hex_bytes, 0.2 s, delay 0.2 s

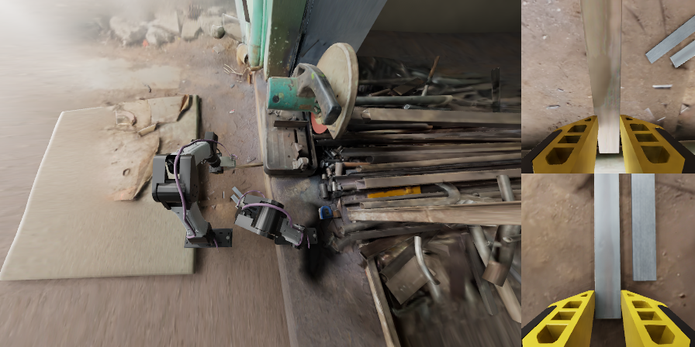R -40 874 88, -31 90 32, 72 0 69, 25. L -189 759 309, 9 100 1, 12 0 -99, 21. Camera 886, 4 94 35, 100 -4 0

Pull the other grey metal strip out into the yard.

8137F87FF80781981387A7C280A79B7E979E7FAFFF
